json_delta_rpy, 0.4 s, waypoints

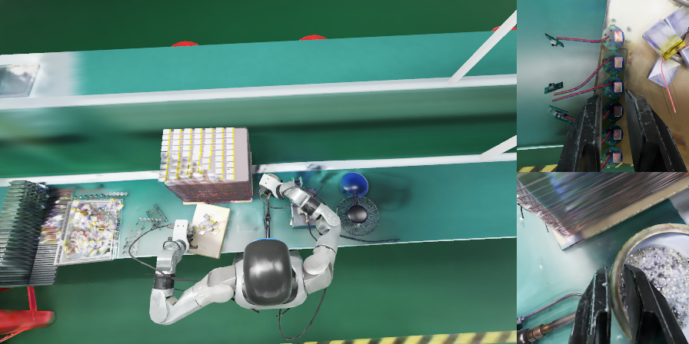R 347 -7 58, 28 58 -77, 88 -47 -3, 10. L 164 307 70, 44 -6 -90, -8 -100 3, 14. Camera 17 19 1101, 37 0 -93, -4 -100 -2

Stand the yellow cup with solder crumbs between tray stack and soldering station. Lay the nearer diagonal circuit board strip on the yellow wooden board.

{"right": {"position": {"x": 10.0, "y": 2.5, "z": 3.3}, "rotation": {"roll": 0.9, "pitch": -2.0, "yaw": -0.3}, "grip": 0.00}, "left": {"position": {"x": 1.4, "y": -1.7, "z": 0.3}, "rotation": {"roll": 0.6, "pitch": -1.5, "yaw": -2.8}, "grip": 0.12}}
